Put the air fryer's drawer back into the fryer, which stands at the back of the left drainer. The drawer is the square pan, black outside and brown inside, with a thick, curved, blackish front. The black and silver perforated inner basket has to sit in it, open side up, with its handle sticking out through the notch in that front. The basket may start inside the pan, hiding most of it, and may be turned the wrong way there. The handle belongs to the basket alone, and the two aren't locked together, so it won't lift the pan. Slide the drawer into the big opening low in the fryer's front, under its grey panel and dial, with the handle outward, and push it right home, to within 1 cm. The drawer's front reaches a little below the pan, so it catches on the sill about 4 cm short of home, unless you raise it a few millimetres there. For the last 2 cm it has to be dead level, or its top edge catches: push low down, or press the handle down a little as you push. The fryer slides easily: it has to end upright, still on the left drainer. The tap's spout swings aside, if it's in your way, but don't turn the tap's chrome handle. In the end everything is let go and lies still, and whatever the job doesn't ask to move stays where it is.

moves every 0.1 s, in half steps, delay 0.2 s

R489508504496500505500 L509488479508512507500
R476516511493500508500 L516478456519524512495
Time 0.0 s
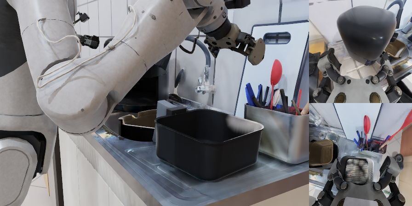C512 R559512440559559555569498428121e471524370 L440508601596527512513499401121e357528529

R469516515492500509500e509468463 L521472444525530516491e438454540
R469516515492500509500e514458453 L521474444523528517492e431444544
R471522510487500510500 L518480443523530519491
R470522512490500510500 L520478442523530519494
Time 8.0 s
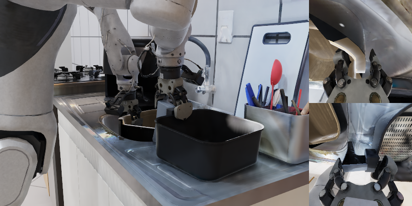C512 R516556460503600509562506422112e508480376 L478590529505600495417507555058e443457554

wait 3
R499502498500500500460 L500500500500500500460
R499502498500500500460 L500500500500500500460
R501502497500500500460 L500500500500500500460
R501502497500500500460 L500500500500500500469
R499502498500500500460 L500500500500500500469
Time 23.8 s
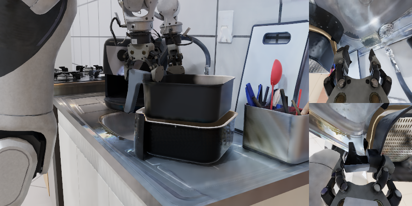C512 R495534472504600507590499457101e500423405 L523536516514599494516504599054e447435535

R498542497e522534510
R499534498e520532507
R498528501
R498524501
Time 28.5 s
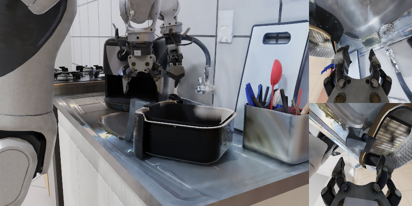C512 R495541464503600502599497489098e502426404 L523536516514599494516504599054e447435535

R512492472494464497492e498500476
R506494474496464500489
R508496474496464500493
R509498472493466500490
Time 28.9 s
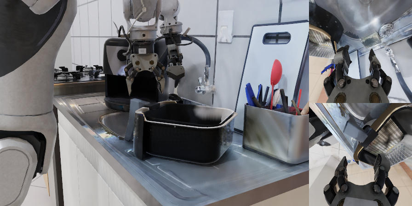C512 R497540458504600497599496517082e501425401 L523536516514599494516504599054e447435535

R510498473493466500493
R510500473495464499490 L502504471501508495500
R510502473495466499493 L503508441504516491500
R504502484497480499500e503508482 L500506447503514494500
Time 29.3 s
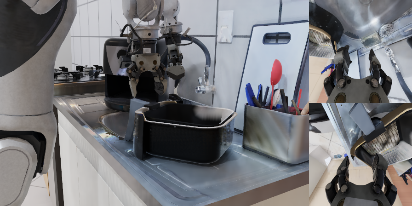C512 R499540453506600494591498542071e500424399 L524536516515599494517503599054e447435535

R504502484497480499500e507512480 L501506446503514494500
R502504480496470500500 L505508440504516491500
R501504486497478502500 L500506447503514494500
R503504485497478502493 L500508452503512494500
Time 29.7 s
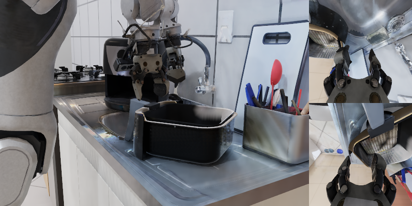C512 R500541449508599491580498560065e500425396 L524538505520598494526500596054e448434531

R507506480496470500493 L506512446504514491500e508510486
R503504485497480499495 L499512454503512494500e508512493
R501502486497482499495 L498514460501510495500
R504502484497478499500 L500514461501510495500
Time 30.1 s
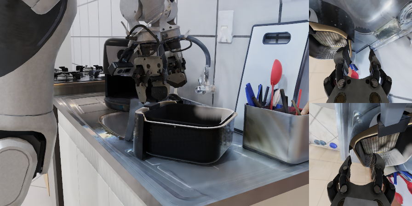C512 R501542445510599489568501573059e500426394 L525540495525597495535496593054e449435527

R504504484497480502500e505514476 L499516457502510496500
R502502492498488501500e505512481 L499512473501506497500
R500502496500490500500 L500508479501506497500e506516506
R499500494500488500500 L501508481502506496500e505518509
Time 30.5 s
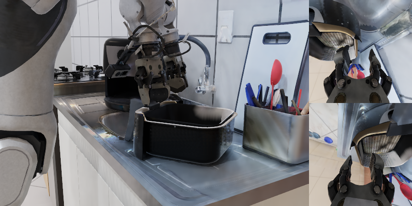C512 R502542441512599488557503582055e501427391 L525543488528596494541494591054e451437525

R499502494498490501500 L498510476
R500502496498492501500 L498508480499504498500
R500500496500492500500 L500506484
R500502496500492500500 L499506487502504499500
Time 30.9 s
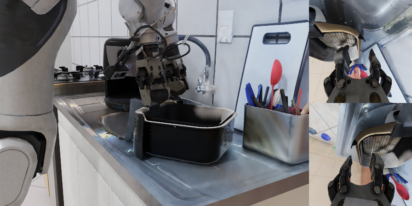C512 R502543440513598488551504586055e501428389 L525544485530595494544492590054e452439525

R499502494500494500500 L498506485e506516506
R500500496500494500500 L501504486501504497500e505518509
L500504488
L500502496
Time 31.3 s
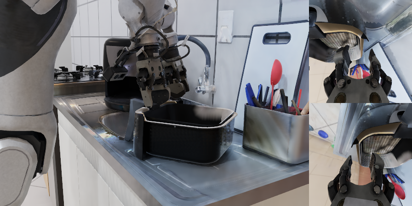C512 R503543439514598487546505589055e501429388 L525545482530595494546491588054e452441525

hold
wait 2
R503522498500500504500 L509524500499500503500
R505540497497500506500 L515542498499500505500
R503536494497502506500 L510540501
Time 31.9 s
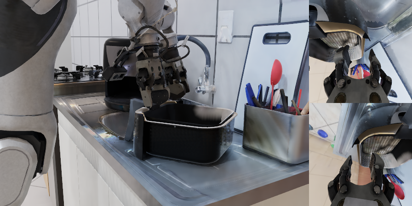C512 R503544439514598488545505589055e501429388 L526546481531595493547491588054e453443525

R501530495 L509532500
R501530495 L508528498e507534500
R499530494 L508528498e505534501
R500518496 L502516496
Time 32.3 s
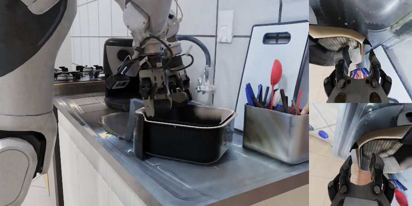C512 R504550438511599487545507589055e504433390 L528553481529595493547492588054e455449524

R501514497 L504512500
R502514499 L503514498
R501514497 L504516500
R501514497 L504514500
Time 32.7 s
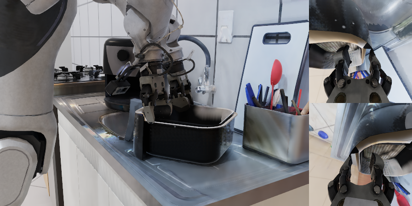C512 R504554438511599487545507589055e506436390 L529556481529596493547493588054e455453524

R501514497 L504512500
R501514497 L503512498
R502512499 L503510498
R500508500 L502506499
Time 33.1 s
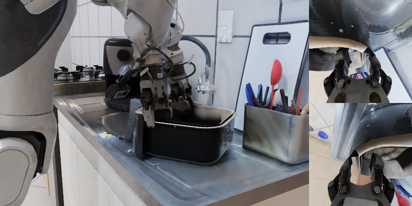C512 R504556437511599487545507589055e507437391 L529559481529596493547493588054e456455523

hold
hold
hold
R500500500500500500460 L503500501500502500460
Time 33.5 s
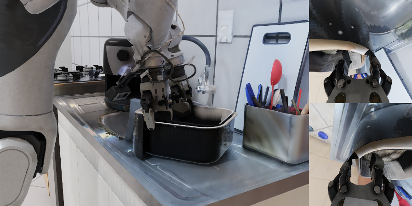C512 R504557437510599487545507589055e507438391 L530560481529596493547493588054e456456522

R500500500500500500460 L500500500500500500460
R500500500500500500460 L501500502500500500460
R500500500500500500478 L499502498500500500478
R502498503501498497485 L496502493498502501485
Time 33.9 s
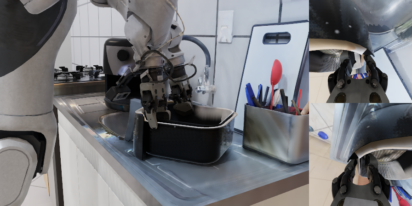C512 R504557437510599487545507589020e507438391 L530560481529595493546492588020e456456522

R502498503501498497485 L497502495498502501485
R502498503500500500485 L497502495498502501485
R504500502 L497502495
R504498502 L497500495
